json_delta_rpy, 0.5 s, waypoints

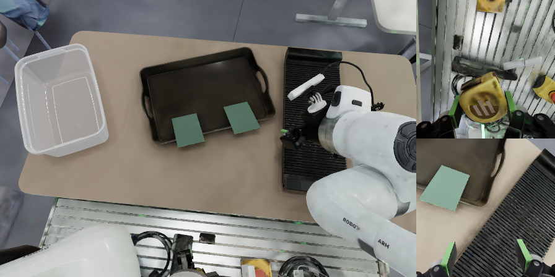R 471 -200 132, 50 21 -84, 63 -75 19, 84. L 69 25 123, 0 0 -100, -95 -32 0, 63. Camera 149 2 762, 37 4 -93, 11 -99 0

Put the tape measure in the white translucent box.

{"left": {"position": {"x": 91.7, "y": 94.9, "z": 45.2}, "rotation": {"roll": 0.2, "pitch": 0.2, "yaw": 24.2}, "grip": 0.28}}
